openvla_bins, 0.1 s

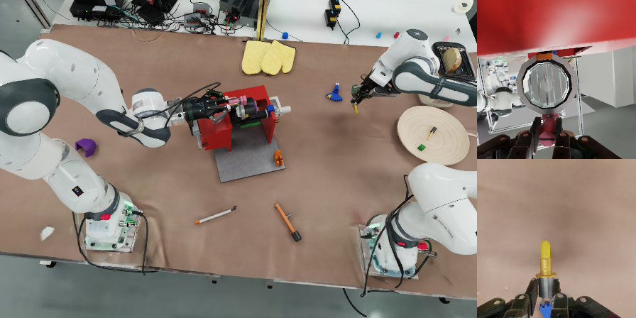R 507 -254 1254, -24 45 86, -96 4 -29, 18. L -19 -201 1020, 98 -19 11, -22 -91 34, 17. Camera 1110, 1 -44 -90

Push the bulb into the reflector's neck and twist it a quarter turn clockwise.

128 128 128 128 128 128 0 128 128 128 166 120 133 0
